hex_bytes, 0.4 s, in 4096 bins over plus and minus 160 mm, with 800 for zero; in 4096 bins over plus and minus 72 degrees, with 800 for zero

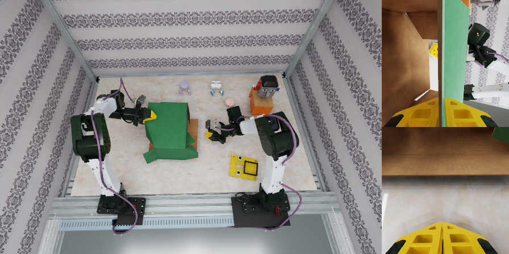R 72 942 479, -82 58 5, 6 -1 100, 0. L -182 807 508, 94 34 5, 34 -94 -2, 2. Camera 956, -1 87 49, 100 1 0

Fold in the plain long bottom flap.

8C980B9137F97FF803FFF800800800800800800FFF
